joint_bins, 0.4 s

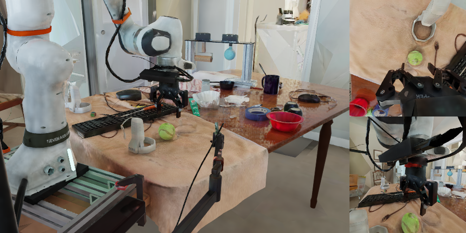R joints -18 0 -8 -150 -3 149 -23, 387 -181 100, -1 0 -100, 1 100 0, 75. Camera -578 -729 492, 83 45 -34, 48 -88 0

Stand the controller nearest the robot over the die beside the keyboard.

122 76 128 102 120 103 151 226
